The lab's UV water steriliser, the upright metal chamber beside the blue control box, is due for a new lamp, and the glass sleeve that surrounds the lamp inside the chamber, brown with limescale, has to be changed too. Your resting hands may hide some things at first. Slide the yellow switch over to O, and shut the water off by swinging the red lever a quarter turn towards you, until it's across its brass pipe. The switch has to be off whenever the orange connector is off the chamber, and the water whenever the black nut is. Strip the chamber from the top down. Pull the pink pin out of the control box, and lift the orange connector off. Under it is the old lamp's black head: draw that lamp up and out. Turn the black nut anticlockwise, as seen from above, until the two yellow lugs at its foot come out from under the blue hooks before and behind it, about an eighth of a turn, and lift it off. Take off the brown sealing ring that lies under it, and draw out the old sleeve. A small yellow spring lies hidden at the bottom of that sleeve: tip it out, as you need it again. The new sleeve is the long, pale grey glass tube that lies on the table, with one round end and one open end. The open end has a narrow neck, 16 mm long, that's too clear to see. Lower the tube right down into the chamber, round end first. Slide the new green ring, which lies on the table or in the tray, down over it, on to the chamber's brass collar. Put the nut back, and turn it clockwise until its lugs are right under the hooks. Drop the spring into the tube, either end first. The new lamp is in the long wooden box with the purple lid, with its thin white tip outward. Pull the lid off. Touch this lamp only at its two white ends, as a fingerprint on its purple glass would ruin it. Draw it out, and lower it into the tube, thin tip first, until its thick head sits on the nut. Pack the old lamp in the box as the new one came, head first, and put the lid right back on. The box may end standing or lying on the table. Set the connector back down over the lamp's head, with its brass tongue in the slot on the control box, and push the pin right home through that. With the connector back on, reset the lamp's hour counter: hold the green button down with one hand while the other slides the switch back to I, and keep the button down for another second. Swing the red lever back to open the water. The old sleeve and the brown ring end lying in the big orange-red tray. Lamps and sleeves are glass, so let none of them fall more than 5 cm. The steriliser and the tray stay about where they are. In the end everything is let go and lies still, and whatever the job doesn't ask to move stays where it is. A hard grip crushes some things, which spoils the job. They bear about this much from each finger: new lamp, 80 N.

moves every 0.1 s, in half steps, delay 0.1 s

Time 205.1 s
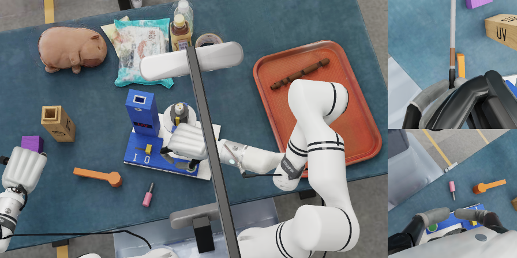C571 R487806331458584467414475545006e563725343 L399800326512598515526482595006e402735216

R517546495519496485500 L500438539496492479498
R515542497519496485500 L499436538496492481498
R514540503522494484500 L500436539496492479498
R512538502519494485500 L499440536498492481498
R511536508520492483500 L499440538498492479498
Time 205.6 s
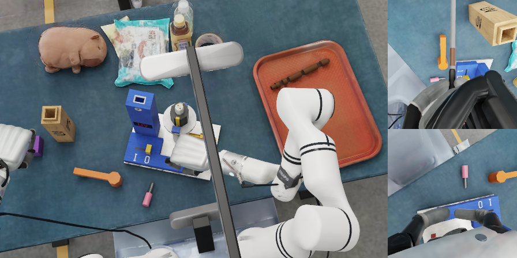C571 R490817330471594482409479537006e559733343 L399785335531594514513481597006e397722225

R512536511520490482500 L500438541496490477498
R510532510520490483500 L501444537496492479498
R514536513520490483500 L503448537496492477498
R515540519522486480500 L502446541495490473498
R513532517516490483500 L504458533496494481498
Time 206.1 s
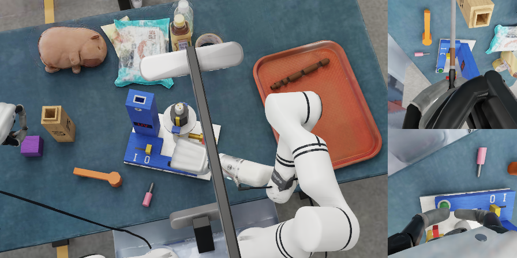C571 R493825334486599499404487525006e553736342 L399770345550585515499483599006e395710235

R513538519518488483500 L503462535496492481498
R519552528523482478500e481512494 L508456544494488470498
R516558522516486483500 L506456552494488466498
R508550512508494491500 L505466548496488471498e499486547
R504532501 L504484529497494483498
